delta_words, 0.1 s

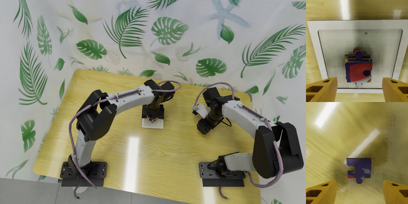R 274 810 293, 0 100 -1, 77 1 64, 49. L 9 805 341, 0 100 -1, 100 0 -6, 49. Camera 844, 1 88 47, 100 -1 0

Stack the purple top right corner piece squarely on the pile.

R right 1 down 14 near 3 tipaway 0 open 1 L left 6 up 46 away 4 tipaway 4 cw 2 tipright 4 open 1
